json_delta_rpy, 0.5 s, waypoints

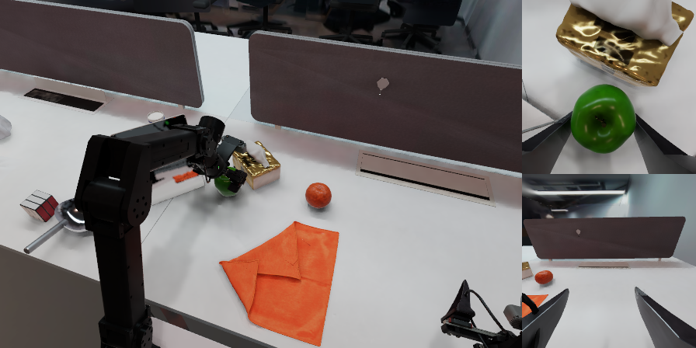R 246 -296 180, 100 2 3, 2 -100 1, 88. L 460 289 49, 39 -13 -91, -28 -96 2, 81. Camera -72 19 697, 66 21 -73, 30 -95 0

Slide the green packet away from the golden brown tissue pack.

{"right": {"position": {"x": 0.0, "y": 0.1, "z": 0.2}}, "left": {"position": {"x": -46.0, "y": -48.2, "z": 3.5}, "rotation": {"roll": 0.2, "pitch": 0.2, "yaw": -12.2}, "grip": 0.76}}
